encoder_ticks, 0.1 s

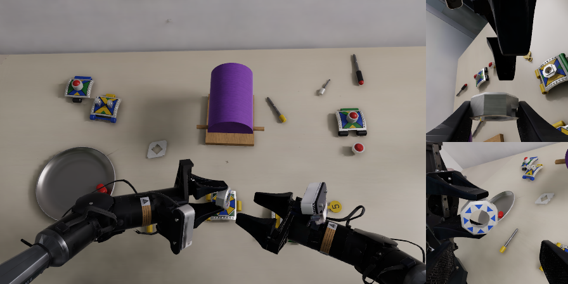R joints 21 68 -12 -51 -48 69, 183 -57 209, 41 89 -23, 64 -45 -62, 79. L joints -33 76 -31 74 -40 1, 202 8 223, 26 -89 -36, -63 12 -77, 40. Camera 10 -1 872, 43 3 -90, 1 -100 -3
2290,2827,1914,1463,1497,2837,79,1671,2912,1696,2894,1594,2065,40

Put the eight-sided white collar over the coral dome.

2300,2827,1920,1448,1476,2854,78,1667,2938,1738,2826,1547,2126,0
